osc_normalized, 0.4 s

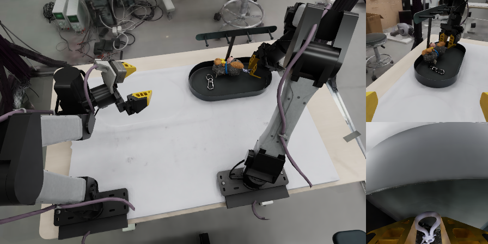R 366 -340 33, 9 48 -87, -99 16 -2, 20. L 290 49 158, 38 -92 -12, -92 -39 2, 93. Camera -124 -2 696, 44 -8 -89, -17 -99 0

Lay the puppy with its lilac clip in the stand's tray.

[-0.004, -0.001, -0.005, -0.002, -0.002, -0.003, 0.78, 0.000, 0.000, 0.000, 0.000, 0.000, 0.000, -1.00]
